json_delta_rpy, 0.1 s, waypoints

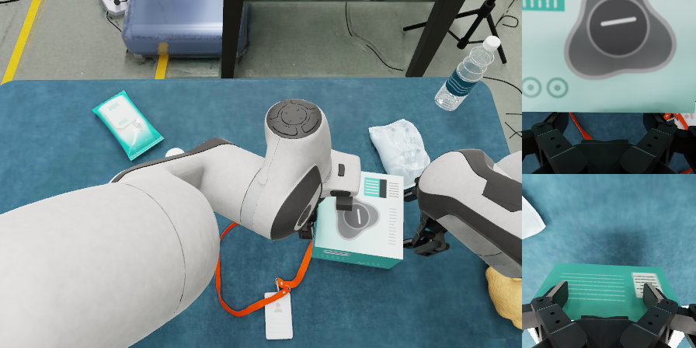R 421 -287 150, 7 31 -95, -99 13 -3, 85. L 441 -102 143, -3 -18 -98, -99 11 1, 85. Camera 198 -9 861, 40 1 -91, 3 -100 0

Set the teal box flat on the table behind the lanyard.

{"right": {"position": {"x": 30.5, "y": 36.9, "z": 1.4}, "rotation": {"roll": 1.4, "pitch": 1.5, "yaw": 0.8}}, "left": {"position": {"x": 27.0, "y": 10.3, "z": 13.2}, "rotation": {"roll": -1.6, "pitch": -0.5, "yaw": -0.5}}}
